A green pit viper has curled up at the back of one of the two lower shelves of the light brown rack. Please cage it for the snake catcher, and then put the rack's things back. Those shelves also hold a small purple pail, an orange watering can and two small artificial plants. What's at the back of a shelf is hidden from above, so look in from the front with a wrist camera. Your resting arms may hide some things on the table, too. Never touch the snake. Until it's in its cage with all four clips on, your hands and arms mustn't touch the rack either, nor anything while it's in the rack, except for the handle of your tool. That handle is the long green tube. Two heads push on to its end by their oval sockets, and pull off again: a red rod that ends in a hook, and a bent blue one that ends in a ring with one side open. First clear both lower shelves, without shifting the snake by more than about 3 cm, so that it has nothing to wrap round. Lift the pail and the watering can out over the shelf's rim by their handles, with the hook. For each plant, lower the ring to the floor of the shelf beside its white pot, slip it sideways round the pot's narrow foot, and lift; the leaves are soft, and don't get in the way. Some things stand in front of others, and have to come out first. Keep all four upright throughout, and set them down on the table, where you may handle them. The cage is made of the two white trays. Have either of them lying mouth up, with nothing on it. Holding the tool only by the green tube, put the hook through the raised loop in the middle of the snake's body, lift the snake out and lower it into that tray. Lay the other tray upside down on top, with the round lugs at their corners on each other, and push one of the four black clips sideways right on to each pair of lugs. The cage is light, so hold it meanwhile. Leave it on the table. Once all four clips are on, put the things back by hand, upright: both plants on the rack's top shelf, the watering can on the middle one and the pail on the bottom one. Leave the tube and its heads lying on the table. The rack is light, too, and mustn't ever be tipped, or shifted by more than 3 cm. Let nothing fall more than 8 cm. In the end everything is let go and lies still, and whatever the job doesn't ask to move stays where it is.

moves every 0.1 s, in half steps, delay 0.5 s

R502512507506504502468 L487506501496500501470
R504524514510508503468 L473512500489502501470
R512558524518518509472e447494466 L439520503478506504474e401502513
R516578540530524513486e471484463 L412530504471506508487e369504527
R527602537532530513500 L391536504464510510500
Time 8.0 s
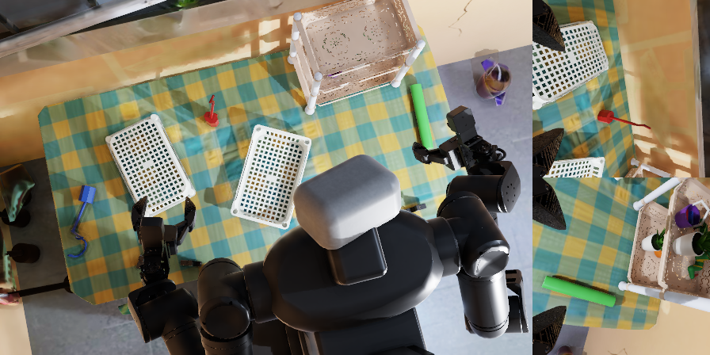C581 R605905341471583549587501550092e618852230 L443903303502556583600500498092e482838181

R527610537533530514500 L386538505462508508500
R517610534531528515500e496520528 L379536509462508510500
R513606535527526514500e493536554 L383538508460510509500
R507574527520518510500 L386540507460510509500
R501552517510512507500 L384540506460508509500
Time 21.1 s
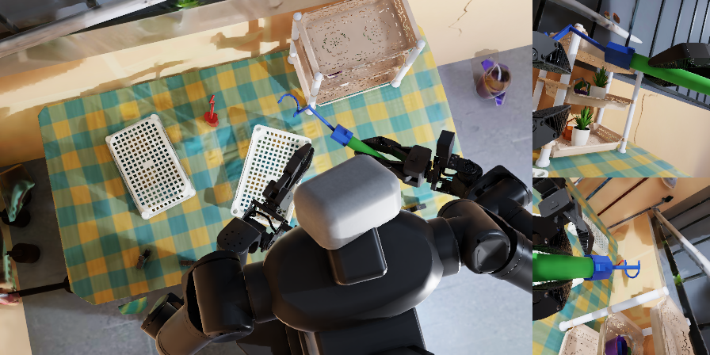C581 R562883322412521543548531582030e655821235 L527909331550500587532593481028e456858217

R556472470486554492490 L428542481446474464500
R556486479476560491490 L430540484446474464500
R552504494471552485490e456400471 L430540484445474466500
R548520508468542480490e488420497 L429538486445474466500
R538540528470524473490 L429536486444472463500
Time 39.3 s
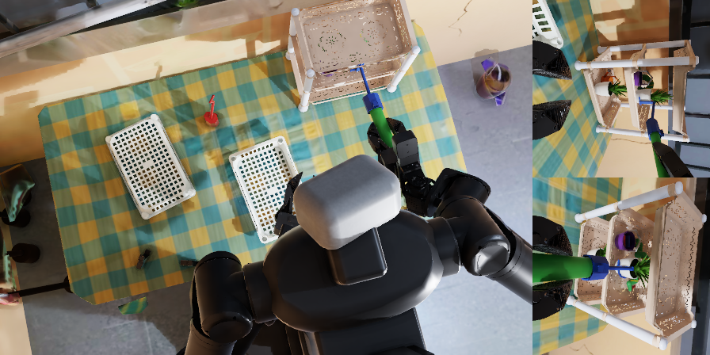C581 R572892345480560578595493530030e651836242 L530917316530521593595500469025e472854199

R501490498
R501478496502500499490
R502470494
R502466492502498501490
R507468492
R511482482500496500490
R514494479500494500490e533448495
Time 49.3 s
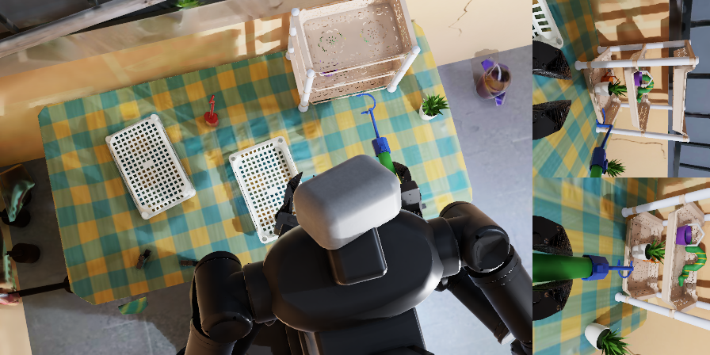C581 R580920325485560579596492525030e636832218 L530917316530521593595500469025e472854199

R489508545
R492524527
R491530516
R491536510
R491536510
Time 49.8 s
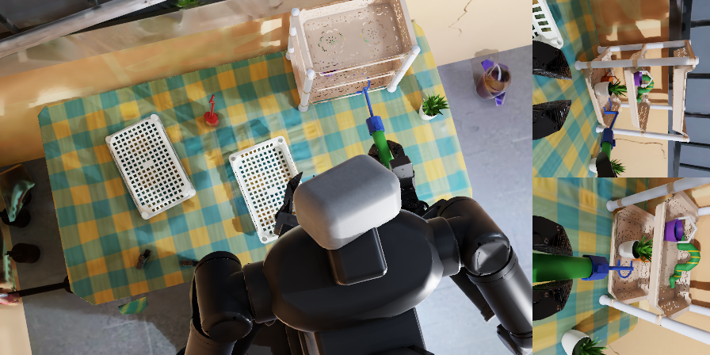C581 R577920340485559579597492525030e633841225 L530917316530521593595500469025e472854199

R490532507
R486528504
R481516501
R478506498e504506514
R476500495e506504514
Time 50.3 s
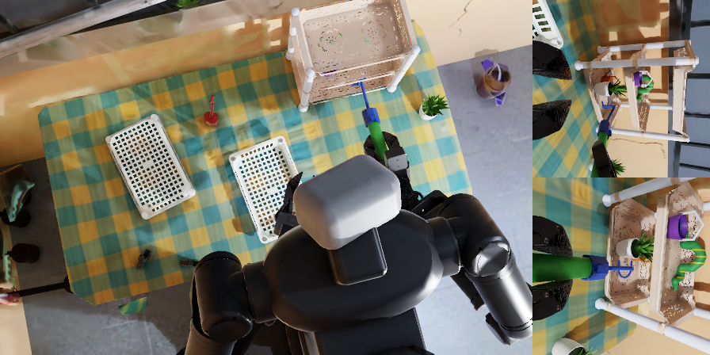C581 R575928345485559579597492525030e629847230 L530917316530521593595500469025e472854199

R474500495
R474502495
R476502495
R476502495
R474500495
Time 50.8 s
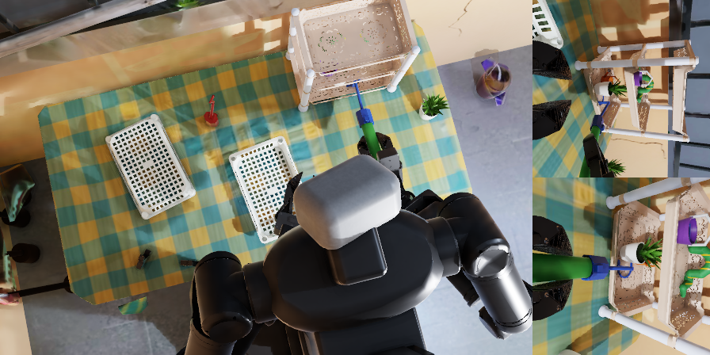C581 R571930344485559579597492524030e627850232 L530917316530521593595500469025e472854199

R478494496e507504512
R484490497e513500512
R491478502
R496472501
R500472500
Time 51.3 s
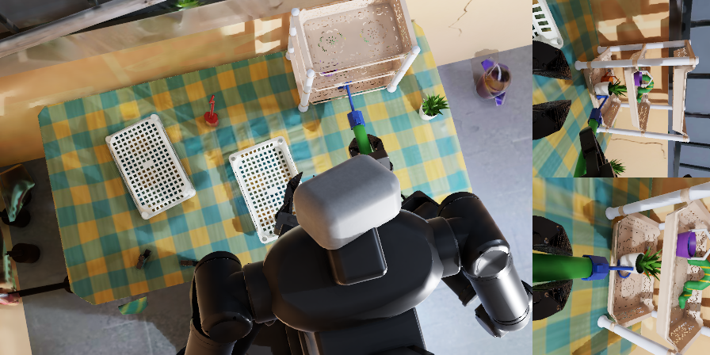C581 R565931343485559579597492525030e626851233 L530917316530521593595500469025e472854199

R502474501
R501478502
R501484502
R501492502
R501496502
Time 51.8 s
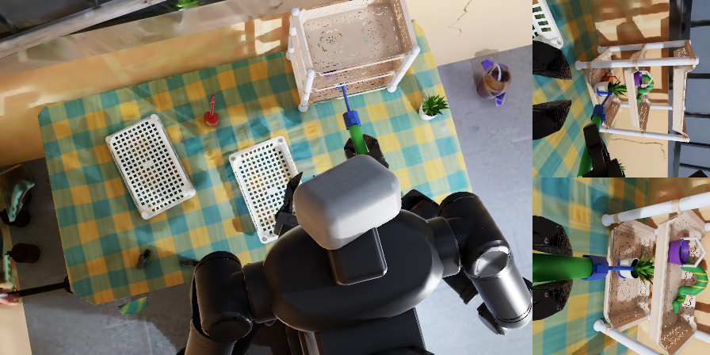C581 R563926342484559579597492525030e627851234 L530917316530521593595500469025e472854199

R501496502
R501496502
R501496502
R501498502
R501498502
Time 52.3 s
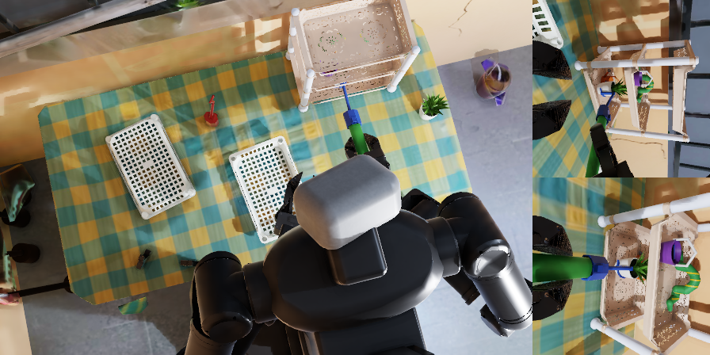C581 R563923342484559579597492525030e629850233 L530917316530521593595500469025e472854199

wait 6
R502494501
R502488501
R501478496501498502490
R502472494
R505470491
R506470487502498501490
R519482470500492500490
R530496454500488500490
R536504446498488499490
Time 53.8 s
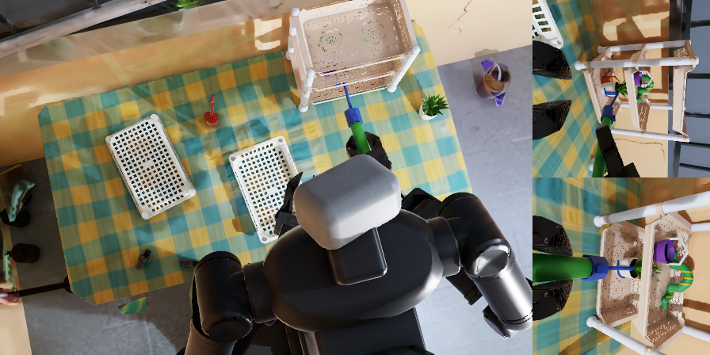C581 R564918342483558580596493525030e632847232 L530917316530521593595500469025e472854199

R535506444499486498490
R535504444499486498490
R537506444498486499490
R541510443496486499490
R546512442497488497490e525442480
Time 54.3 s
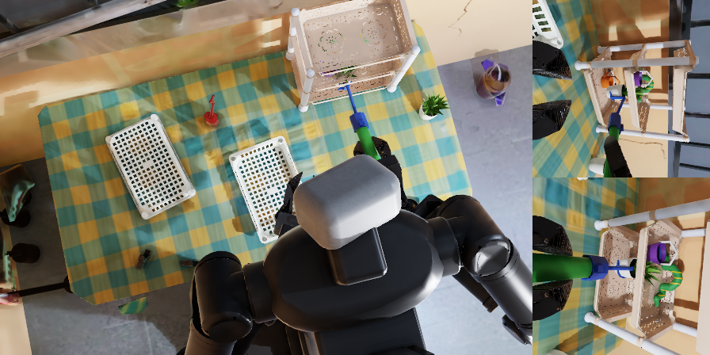C581 R569915335478557579595493532030e639839230 L530917316530521593595500469025e472854199

R560510442499498498490e513442470
R577512441497506497490
R590514441497510497490
R596512442497512497490
R598514441497512497490
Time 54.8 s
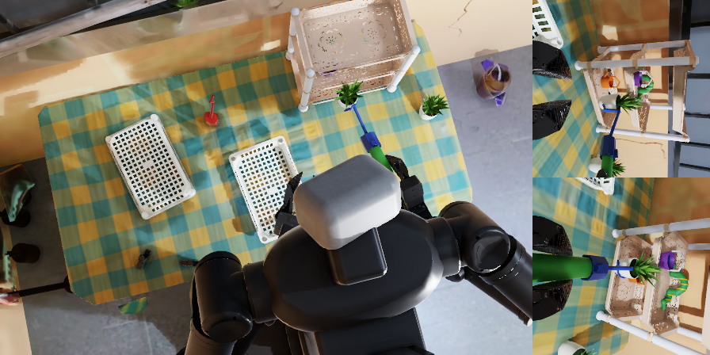C581 R577914323468556576590493543030e649825226 L530917316530521593595500469025e472854199

R596512442496512499490e485458465
R595514444496512499490e479464465
R595514446497514497490
R575526455497512497490
R557534462497508497490
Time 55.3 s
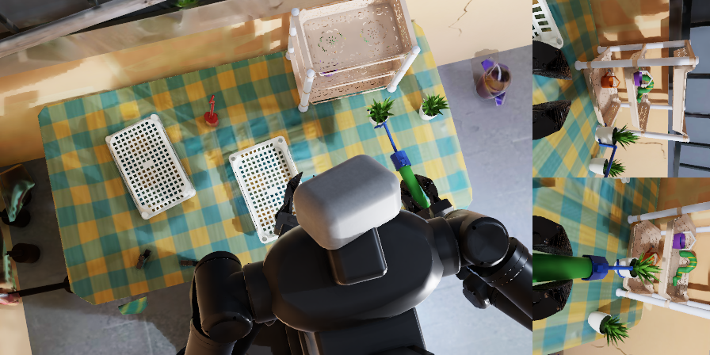C581 R598915311475556579593493535030e650812220 L530917316530521593595500469025e472854199

R529548479
R509558490
R499550498
R499538498
R497524497
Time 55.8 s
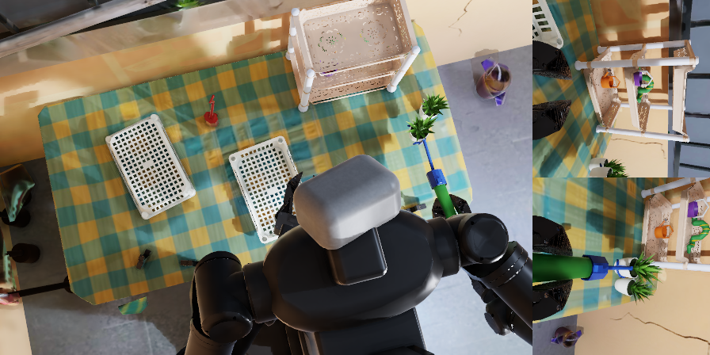C581 R619920299483558580596492526030e647809215 L530917316530521593595500469025e472854199

R497516495
R497508495
R498506493
R498504493
R498504493
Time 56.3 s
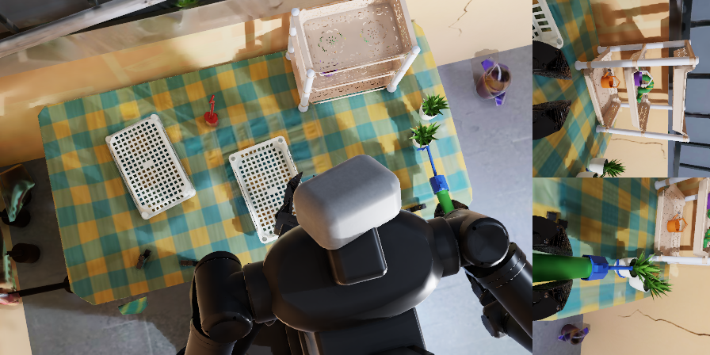C581 R620929299484558580596492525030e644816215 L530917316530521593595500469025e472854199

R499504496
hold
hold
hold
hold
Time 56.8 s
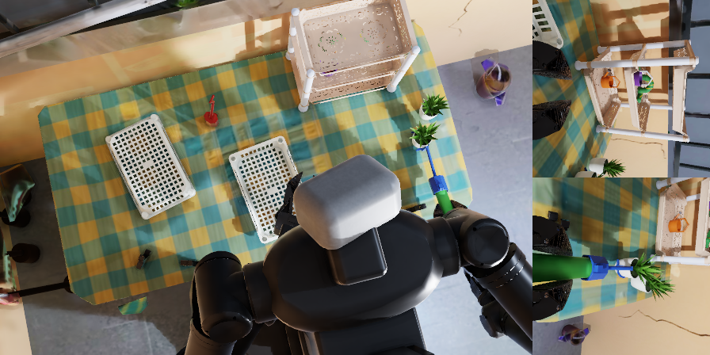C581 R620930299484558580596492526030e644817215 L530917316530521593595500469025e472854199

R500504500
R498508499
R503512503
R509514505
R527510508
R539504509
R547498511
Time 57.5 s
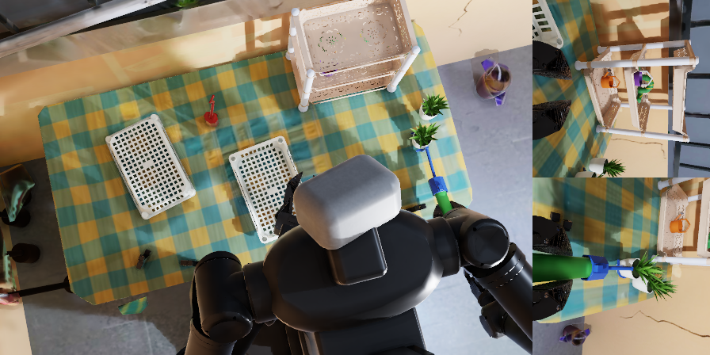C581 R619931299484558580596492526030e644818216 L530917316530521593595500469025e472854199

R547496511
R541484487
R539476465
R535470444
R534464439e491456473
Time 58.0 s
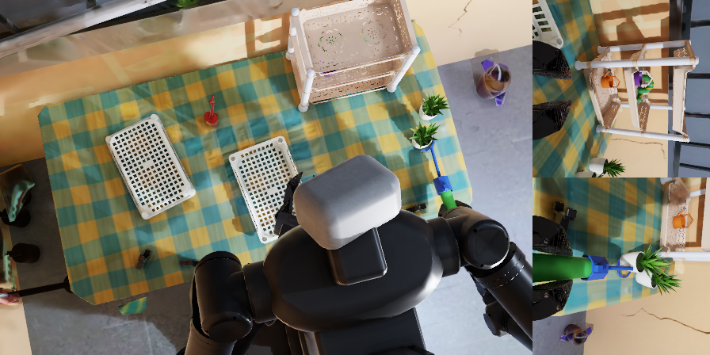C581 R627933300483558580596493526030e645818217 L530917316530521593595500469025e472854199

R530460434499498496490e486454469 Le489500503
R527456435500498494490 Le489500503
R497440439506482481490
R465424440513468468490
R437430480519460462490
